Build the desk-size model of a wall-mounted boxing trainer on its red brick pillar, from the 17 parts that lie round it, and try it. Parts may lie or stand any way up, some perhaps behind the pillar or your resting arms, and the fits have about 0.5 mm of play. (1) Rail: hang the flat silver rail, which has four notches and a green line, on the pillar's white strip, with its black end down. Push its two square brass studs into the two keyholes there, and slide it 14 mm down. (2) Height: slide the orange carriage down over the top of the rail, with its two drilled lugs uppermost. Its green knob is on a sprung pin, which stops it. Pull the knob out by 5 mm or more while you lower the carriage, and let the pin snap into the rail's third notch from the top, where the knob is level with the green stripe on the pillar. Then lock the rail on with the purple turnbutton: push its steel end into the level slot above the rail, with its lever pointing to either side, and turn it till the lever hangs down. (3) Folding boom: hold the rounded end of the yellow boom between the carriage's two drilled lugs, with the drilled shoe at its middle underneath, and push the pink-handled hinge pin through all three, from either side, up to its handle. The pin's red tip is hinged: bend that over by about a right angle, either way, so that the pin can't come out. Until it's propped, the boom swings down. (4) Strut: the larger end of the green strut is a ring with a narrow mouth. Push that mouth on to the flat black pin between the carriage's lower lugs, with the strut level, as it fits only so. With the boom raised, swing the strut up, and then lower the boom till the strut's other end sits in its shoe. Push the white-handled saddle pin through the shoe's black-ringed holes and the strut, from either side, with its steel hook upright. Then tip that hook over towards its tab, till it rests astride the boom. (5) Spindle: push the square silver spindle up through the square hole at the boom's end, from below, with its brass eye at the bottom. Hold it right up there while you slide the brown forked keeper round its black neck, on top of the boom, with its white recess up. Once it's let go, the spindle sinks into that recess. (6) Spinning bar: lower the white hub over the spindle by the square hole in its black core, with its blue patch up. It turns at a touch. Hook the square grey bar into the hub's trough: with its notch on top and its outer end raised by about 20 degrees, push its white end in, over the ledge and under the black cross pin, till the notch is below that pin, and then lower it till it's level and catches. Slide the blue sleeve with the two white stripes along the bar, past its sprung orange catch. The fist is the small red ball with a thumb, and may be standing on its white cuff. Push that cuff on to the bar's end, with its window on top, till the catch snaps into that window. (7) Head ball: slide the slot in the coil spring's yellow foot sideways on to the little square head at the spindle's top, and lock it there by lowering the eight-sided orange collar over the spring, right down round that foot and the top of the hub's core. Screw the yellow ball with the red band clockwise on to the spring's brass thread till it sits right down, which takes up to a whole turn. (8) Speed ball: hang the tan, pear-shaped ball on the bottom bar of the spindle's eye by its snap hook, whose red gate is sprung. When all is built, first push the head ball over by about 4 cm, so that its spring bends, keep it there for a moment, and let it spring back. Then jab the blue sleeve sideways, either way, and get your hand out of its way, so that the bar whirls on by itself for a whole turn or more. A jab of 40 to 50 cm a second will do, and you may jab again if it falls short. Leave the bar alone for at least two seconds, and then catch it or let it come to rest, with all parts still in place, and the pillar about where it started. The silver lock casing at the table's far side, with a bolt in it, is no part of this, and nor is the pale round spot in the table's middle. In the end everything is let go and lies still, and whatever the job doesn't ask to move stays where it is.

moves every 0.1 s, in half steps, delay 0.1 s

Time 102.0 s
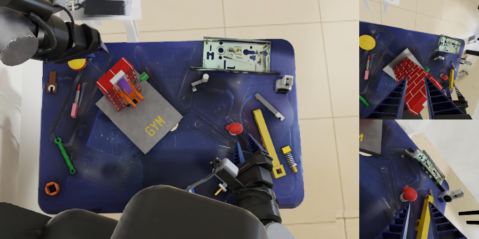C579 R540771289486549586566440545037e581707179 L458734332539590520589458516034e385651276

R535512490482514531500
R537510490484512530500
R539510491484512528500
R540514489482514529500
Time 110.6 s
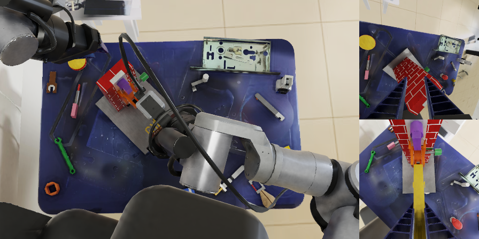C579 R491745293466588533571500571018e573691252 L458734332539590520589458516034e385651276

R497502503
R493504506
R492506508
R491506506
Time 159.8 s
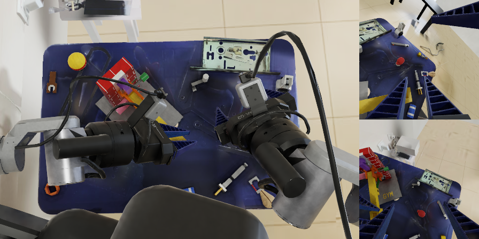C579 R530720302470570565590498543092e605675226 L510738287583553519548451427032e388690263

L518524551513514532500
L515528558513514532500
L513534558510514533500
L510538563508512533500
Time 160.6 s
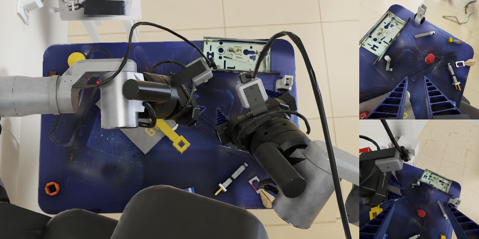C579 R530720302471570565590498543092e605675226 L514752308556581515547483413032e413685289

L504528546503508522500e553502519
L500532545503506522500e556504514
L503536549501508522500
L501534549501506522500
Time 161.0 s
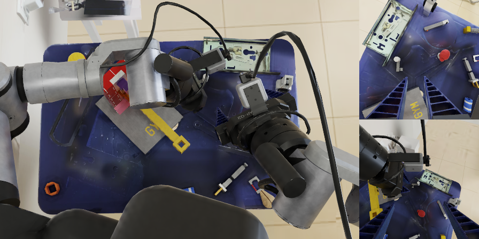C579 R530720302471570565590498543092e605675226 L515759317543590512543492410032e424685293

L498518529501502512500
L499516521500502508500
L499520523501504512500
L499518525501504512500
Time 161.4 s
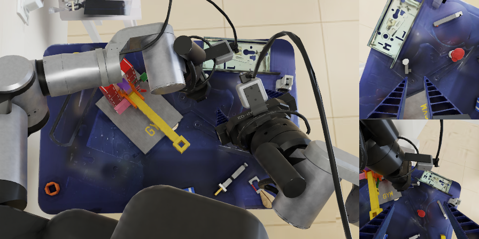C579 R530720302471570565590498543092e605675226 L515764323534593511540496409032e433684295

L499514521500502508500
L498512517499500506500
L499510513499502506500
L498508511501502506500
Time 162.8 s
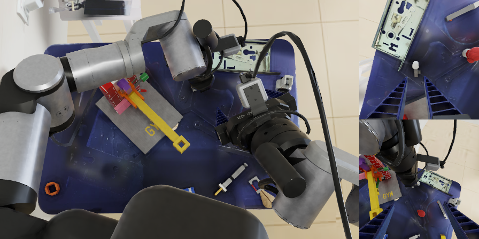C579 R530720302471570565590498543092e605675226 L515769329524596510538500407032e445684295

L507538503
L505536503
L503530503
L502524502498500500500
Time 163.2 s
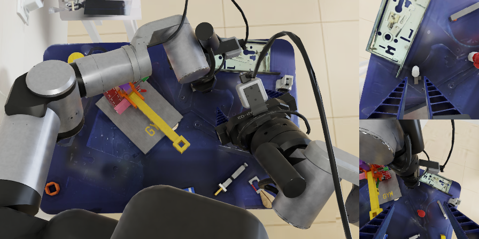C579 R530720302471570565590498543092e605675226 L517776330525596510538500407032e449686293

L500514502
L502510502
L504510501
L504512501
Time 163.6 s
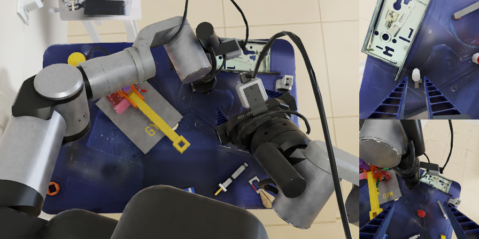C579 R530720302471570565590498543092e605675226 L518779330524597509538499407032e451687292

L502512502
L502512500
L504512499
L502508500
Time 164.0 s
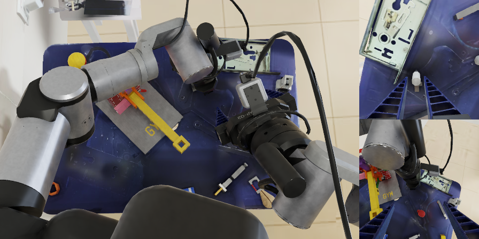C579 R530720302471570565590498543092e605675226 L518781331524597509538499407032e453688291

hold
hold
hold
hold
L500502498500500500468
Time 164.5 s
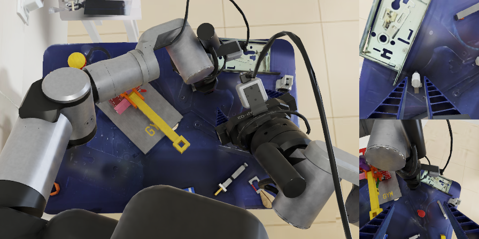C579 R530720302471570565590498543092e605675226 L518782331524597509538499407032e454688291

L500500498500500500468
L500500500500500500483
L498500502500500502487
L500500502500500502487
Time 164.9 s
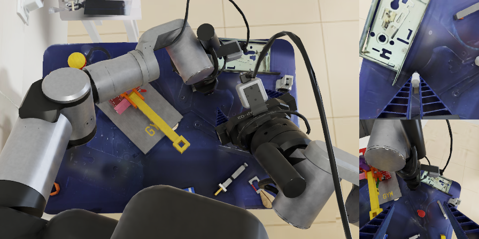C579 R530720302471570565590498543092e605675226 L518782331524597509538499407014e454688291

L500500500500500500487
hold
hold
hold
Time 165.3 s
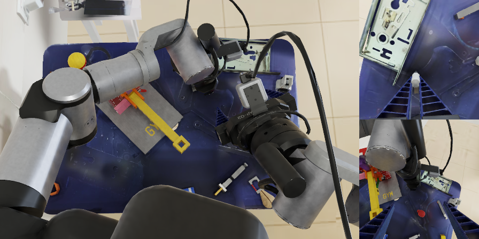C579 R530720302471570565590498543092e605675225 L518782331524597509538499407014e454688291

hold
R513508501500502500500 L500486500
R527518502502506500500 L502472500
R548532501502510500500 L502458500506506499490
R557542499500512502500 L502452500510510500490
R555540500500512500500 L501458496508512500490
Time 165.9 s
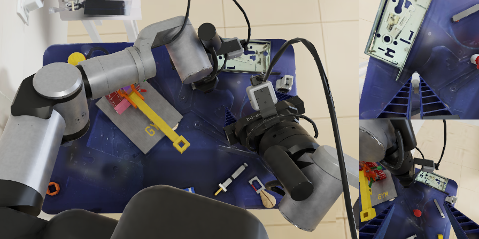C579 R537724303473569567592498539092e607675220 L518776331524596511537502407014e450686293

R555538500502512500500 L503466493512516499490
R558540501502512502500 L497472495518520500490
R557540497500512502500 L498478490516520498490
R557538499500512502500 L497480488514520499490
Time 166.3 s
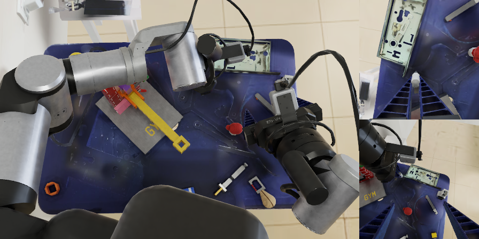C579 R548732303478567571595497532092e609675210 L518769330526595518525512404014e444683295

R560540501502512500500 L496476491516520500490
R558540501502512500500 L497478488516518500490
R531524499500506500500 L494476485519522502490
R510508500 L490472484523528501490
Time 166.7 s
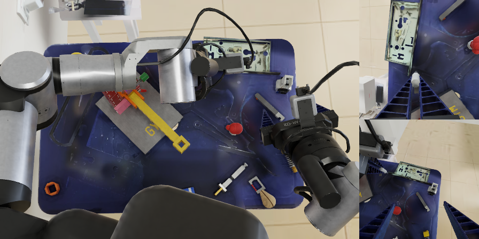C579 R559739303483566573597498524092e610675204 L517764329529592527512524404014e437682296

L490470482525528501490e458498497
L489472478525528502490e462502496
L488472476525528502490
L486472476525528502490
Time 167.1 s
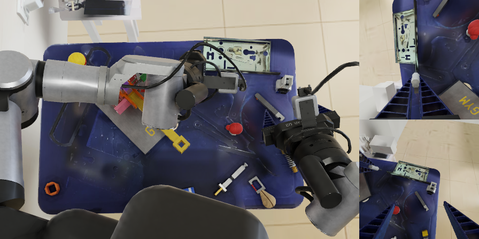C579 R559739303484566573597497524092e610675203 L515757326535586538492543410014e430680296

L484474473524526505490
L484474473526526504490
L482476473526526504490
L477480472526526506490
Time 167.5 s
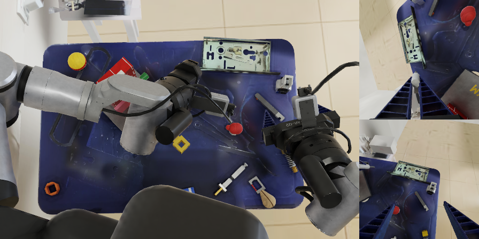C579 R559739303484566573597497524092e610675203 L512751322541578547475559423014e423679295

L479480470526526506490
L476480468526524506490
L476482468526522506490
L474484469527522508490
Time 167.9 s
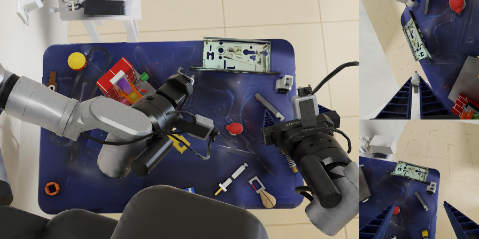C579 R559739303484566573597497524092e610675203 L507746317547569555460572444014e417678293

L474484467527522510490
L472484467529522510490
L472486465527522510490e469514480
L470490466527520510490
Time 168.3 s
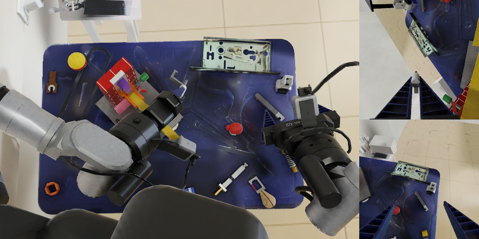C579 R559739303484566573597497524092e610675203 L502742312552559561447579469014e411679291

L472488467527518510490
L470492466528516514490
L470490468528516514490
L470494466526516515490
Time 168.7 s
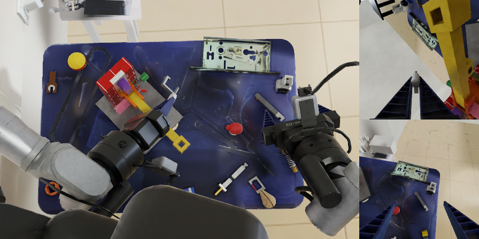C579 R559739303484566573597497524092e610675203 L497738305556549566438578495014e406682286

L468496468528516514490e455522457
L468500468528516516490e449524448
L465504471528512516490
L471506472528514516490
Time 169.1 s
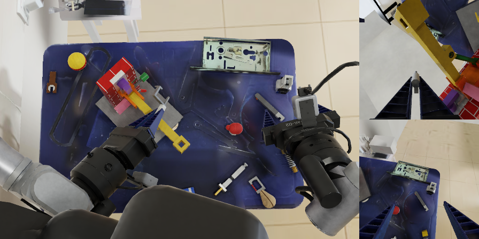C579 R559739303484566573597497524092e610675203 L491736299560540569431569520014e398685279

L469512472527514520490
L469514474527512520490e463510453
L469518474527512518490e458512444
L466522477527510520490
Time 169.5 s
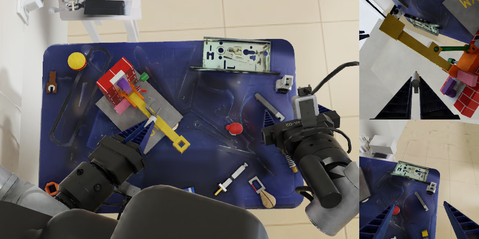C579 R559739303484566573597497524092e610675203 L486738293563533570426553542014e393687273

L470526478528512522490
L474530477525514521490
L477534479526514523490e478508458
L477538481528512522490e474512450
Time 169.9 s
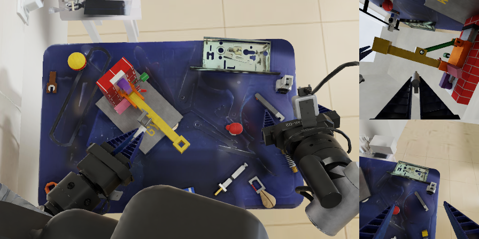C579 R559739303484566573597497524092e610675203 L480743288566528570425531558014e390689268

L473538488523508521490
L483534489518510516490
L490526490515508513490
L492518494508504508490e487504470
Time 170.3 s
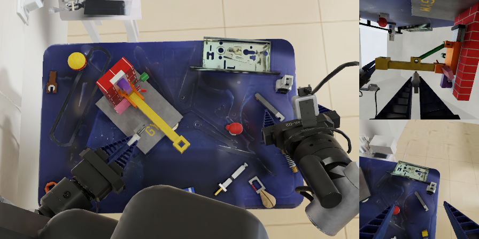C579 R559739303484566573597497524092e610675203 L476750286567525570427510567014e387691261

L502510502505502505490e485502471
L503508512505500505490
L507504511
L508504508502502502490
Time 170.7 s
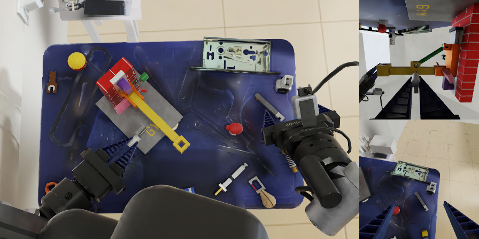C579 R559739303484566573597497524092e610675203 L476752286567526569428504569014e386692258

L509502510505502503490
L509504510
L510504510502502502490e499504494
L508502506e496502493
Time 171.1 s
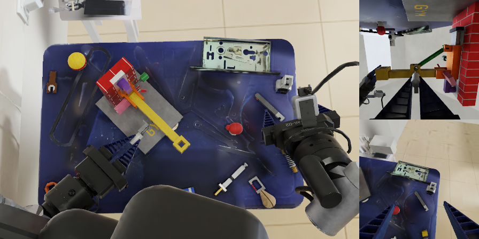C579 R559739303484566573597497524092e610675203 L478753288568525569428502570014e387693258

hold
hold
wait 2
L500500502498500502490
L500502502497502505490
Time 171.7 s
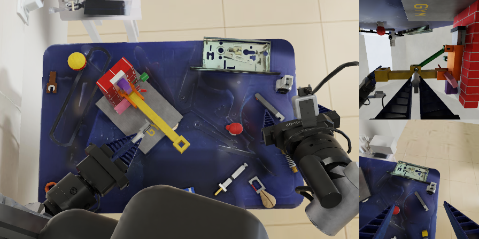C579 R559739303484566573597497524092e610675203 L478754288568526569429501570014e387693258

L503500505
L506500509
L506500507
L505500505
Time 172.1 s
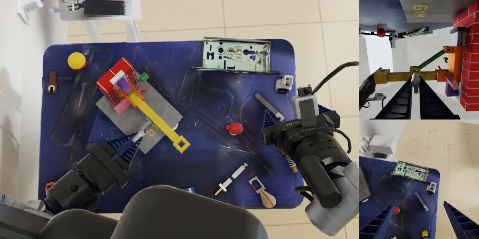C579 R559739303484566573597497524092e610675203 L479754289568527568429501571014e387692258

L505500503
L505500503
L505500505
L505500505
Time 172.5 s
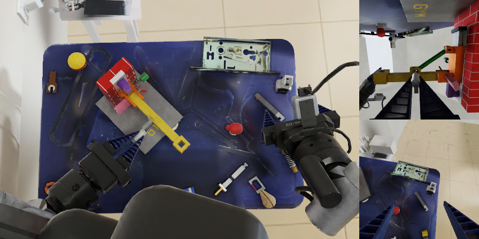C579 R559739303484566573597497524092e610675203 L480754290568528568429501571014e387692259

L505498505
L507500505
L508500508
L510500508
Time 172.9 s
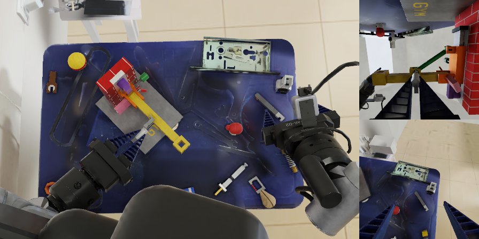C579 R559739303484566573597497524092e610675203 L481754291568528568429501571014e387693259

L510498508
L510500508
L508498506
L506498507
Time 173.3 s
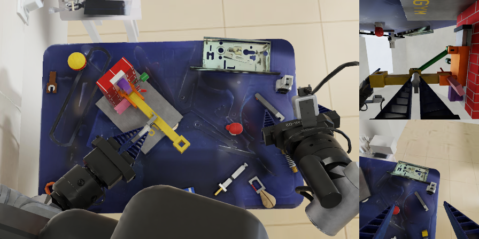C579 R559739303484566573597497524092e610675203 L482754292568528568429501571014e388693260

L508500508
L508500506
L505500505
L505500505
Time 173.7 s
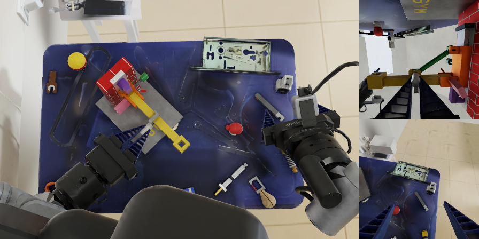C579 R559739303484566573597497524092e610675203 L483754293568527568429501571014e389693260

L505500505
L505498503
hold
hold
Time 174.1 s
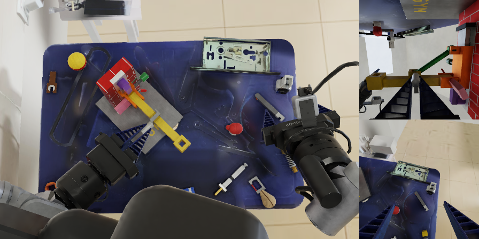C579 R559739303484566573597497524092e610675203 L484754294568528568429501571014e389693261

hold
hold
L502500500497498495490
L500500500492498492490
L500500498484498485490
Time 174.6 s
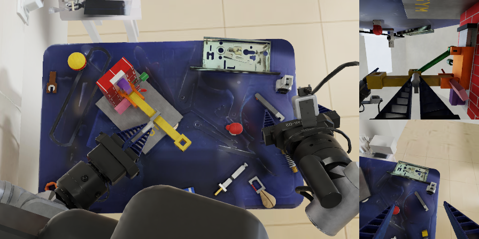C579 R559739303484566573597497524092e610675203 L484754294568527568429504570014e389694261

L500500498479498478490
L500500498480500476490
L500502498479500478490
L500502498479500478490
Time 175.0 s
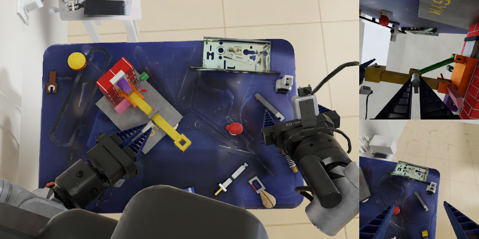C579 R559739303484566573597497524092e610675203 L484754294572526565430527567014e389693261

L500498500478502476490
L498500498479502478490
L498500498479502478490
L500502500489500488490
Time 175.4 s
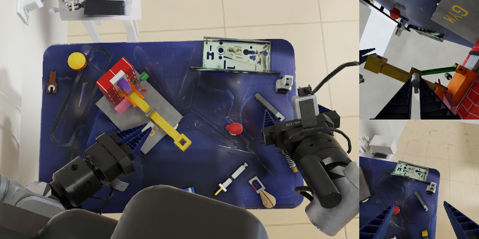C579 R559739303484566573597497524092e610675203 L484753294577523560438550560014e389692263

hold
hold
hold
hold
R500500500500500500511 L500500498500500500531
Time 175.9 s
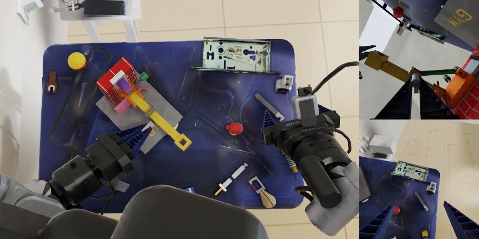C579 R559739303484566573597497524092e610675203 L484754294577522559439553559014e389691263

R500500500500500500511 L500500498500500500531
R500500500500500500506 L498500498500500500523
L498500498498500500505
L500502500
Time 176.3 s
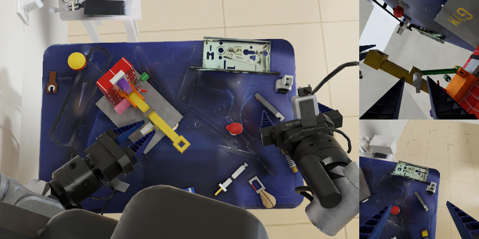C579 R559739303484566573597497524103e610675203 L484753294577522560439553559043e389691263

hold
hold
L493498495
L486496491
